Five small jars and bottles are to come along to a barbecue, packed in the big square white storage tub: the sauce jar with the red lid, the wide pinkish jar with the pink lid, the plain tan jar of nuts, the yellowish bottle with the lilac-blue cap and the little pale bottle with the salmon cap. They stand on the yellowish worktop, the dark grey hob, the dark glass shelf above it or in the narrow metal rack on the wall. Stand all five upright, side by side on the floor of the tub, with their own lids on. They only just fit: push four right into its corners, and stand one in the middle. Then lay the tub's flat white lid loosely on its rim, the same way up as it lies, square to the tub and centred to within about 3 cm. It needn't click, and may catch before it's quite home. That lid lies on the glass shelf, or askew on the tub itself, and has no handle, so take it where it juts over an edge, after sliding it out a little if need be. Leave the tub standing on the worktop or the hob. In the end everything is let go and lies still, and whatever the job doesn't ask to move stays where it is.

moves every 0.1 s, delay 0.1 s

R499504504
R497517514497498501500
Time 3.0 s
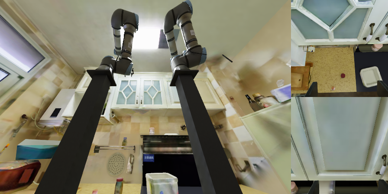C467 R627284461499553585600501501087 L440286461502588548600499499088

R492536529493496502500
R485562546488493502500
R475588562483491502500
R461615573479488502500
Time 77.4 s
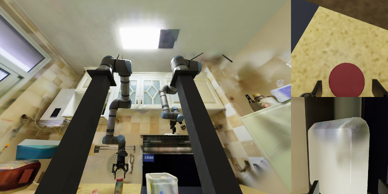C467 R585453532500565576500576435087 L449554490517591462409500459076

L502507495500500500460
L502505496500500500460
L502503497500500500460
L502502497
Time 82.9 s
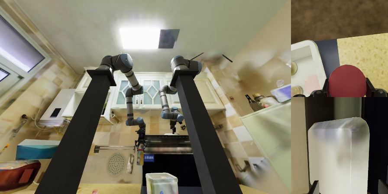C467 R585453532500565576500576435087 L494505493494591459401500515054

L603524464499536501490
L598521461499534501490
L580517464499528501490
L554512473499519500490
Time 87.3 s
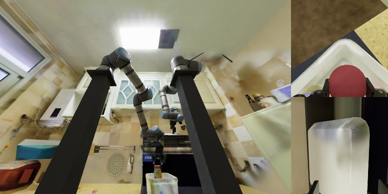C467 R585453532500565576500576435087 L527534476477591465417500555054

L497517495
L497518495
L496519495
L497517496
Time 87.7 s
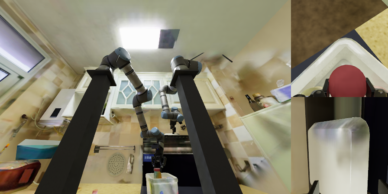C467 R585453532500565576500576435087 L526539475477591465417500555054

L497518495
L496520495
L497517496
L496519495
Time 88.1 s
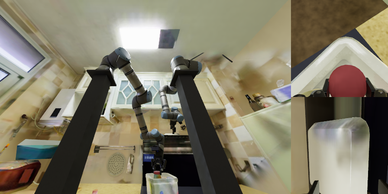C467 R585453532500565576500576435087 L525543474477591465417500555054

L496519495
L497517496
L497518495
L496519495
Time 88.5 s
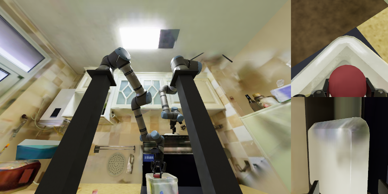C467 R585453532500565576500576435087 L524548473477591465417500555054

L497517496
L497516496
L497514497
L497513497
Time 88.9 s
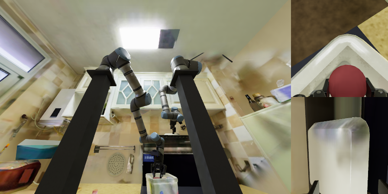C467 R585453532500565576500576435087 L524552472477591465417500555054

L497512497
L498509498
L498506499
L499503499500500500514
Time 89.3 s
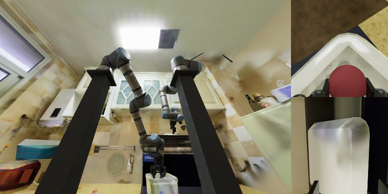C467 R585453532500565576500576435087 L523555471477591465417500555054

L499502500500500500507
L499501500500500500507
L499500500500500500507
L499500500500500500506
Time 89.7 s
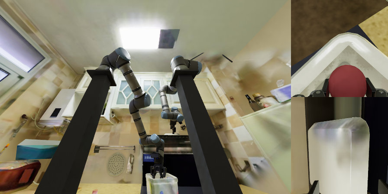C467 R585453532500565576500576435087 L523555471477591465417500555059

hold
hold
L501499502
L501499502
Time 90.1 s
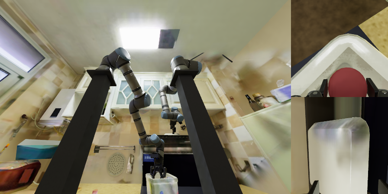C467 R585453532500565576500576435087 L523556470477591465417500556061

L501499503
L501499502
hold
hold
L500493501
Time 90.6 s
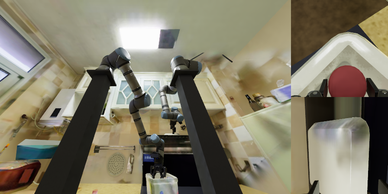C467 R585453532500565576500576435087 L523555471477591465417500556061

L500485502
L501478503
L503471506
L503466505
L502462504
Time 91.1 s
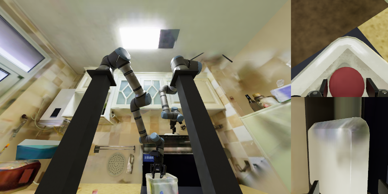C467 R585453532500565576500576435087 L523551471477591465417500556061

L502459503
L501457502
L501444502500500500527
L501431502500500500527
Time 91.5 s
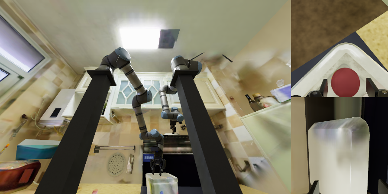C467 R585453532500565576500576435087 L523542471477591465417500556061

L501442502500500500527
L501457501500500500527
L500474501500500500514
L500486501
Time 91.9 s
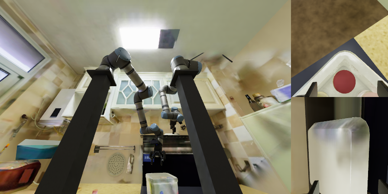C467 R585453532500565576500576435087 L524529472476590464417500556088

L501494501
L501499502
L501502502
L501503502
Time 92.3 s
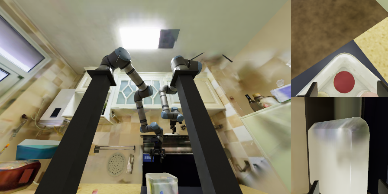C467 R585453532500565576500576435087 L523525471476590464417500556088

L501503502
L501503501
L501503501
L500504500
L499504499
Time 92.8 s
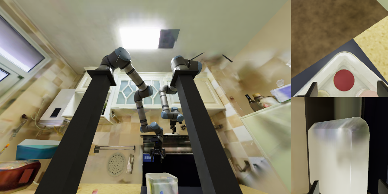C467 R585453532500565576500576435087 L524525472477591465417500556088

L499504498
L498504498
L498504498
L499504498
L499503498
L499502498
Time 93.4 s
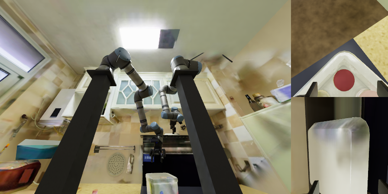C467 R585453532500565576500576435087 L524526472477591465417500556088

L499502498
L499502499
L499502499
L499502499
L499502499
L499502499
L496504500500499500500
L486509504501496500500
L471516510503492499500
L452525517505487498500
L433533521507482498500
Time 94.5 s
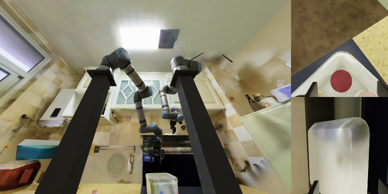C467 R585453532500565576500576435087 L521528473478591465415500553088

L414540523508477498500
L398544521510472498500
L384546516511469498500
L375545508513465498500
